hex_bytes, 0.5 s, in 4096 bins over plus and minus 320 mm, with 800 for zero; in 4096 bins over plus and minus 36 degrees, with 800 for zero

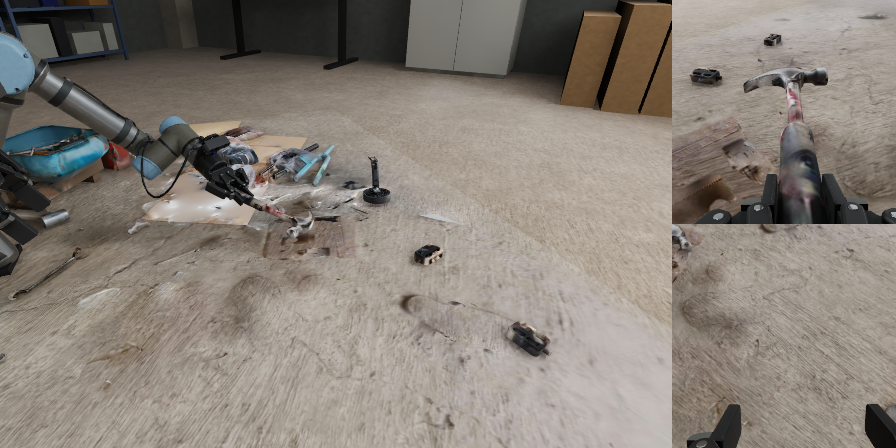R -383 264 456, 45 88 18, 40 -2 -92, 88. L -257 515 1029, 72 50 -48, -55 -1 -84, 35. Camera 688, 0 50 86, 100 0 0

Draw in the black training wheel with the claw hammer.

8008008008008008000008236468948F87CE799FFE
